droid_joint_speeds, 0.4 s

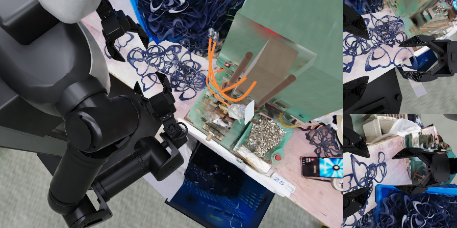R joints 44 -8 -12 -126 9 -12 77, 186 -90 167, 24 88 -40, 97 -23 8, 65. L joints -62 53 -91 -150 39 62 -10, 207 -6 177, 2 -55 -84, -96 22 -17, 80. Camera 44 -390 1204, 12 14 -98, 77 -64 0

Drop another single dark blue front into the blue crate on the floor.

[0.00, 0.00, 0.00, 0.01, 0.00, -0.01, 0.00, 0.46, 0.05, 0.03, -0.01, 0.02, 0.05, -0.12, 0.08, 0.13]
